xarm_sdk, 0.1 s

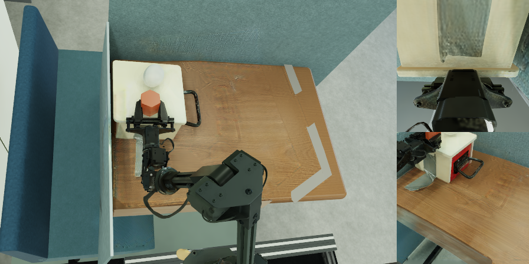R 362 146 123, 100 1 5, -1 100 -2, 39. Camera -6 251 788, 41 -27 -87, -10 -96 25
arm.set_servo_cartesian([361.7, 145.8, 122.6, -24.3, 86.8, -23.9])
arm.set_gripper_position(591)

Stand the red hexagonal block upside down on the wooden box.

arm.set_servo_cartesian([364.2, 141.2, 127.9, 0.2, 85.0, -0.1])
arm.set_gripper_position(843)
